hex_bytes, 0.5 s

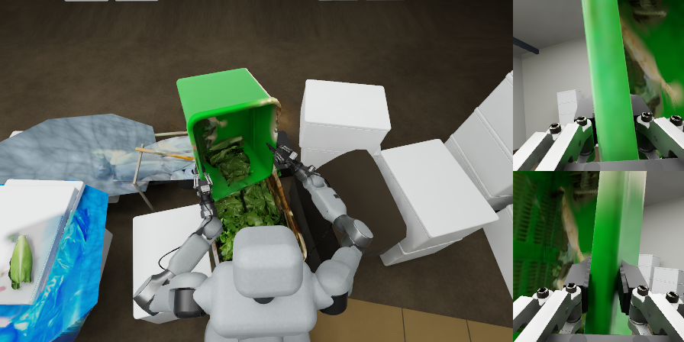R 79 1075 837, -75 -45 48, 59 -12 80, 23. L -243 1071 715, -23 -47 86, 96 6 29, 17. Camera 1762, 1 85 53, 100 -2 0

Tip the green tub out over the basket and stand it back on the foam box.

A647DF71A7ECAA8652FFFA598B47F8785B1083FFFF
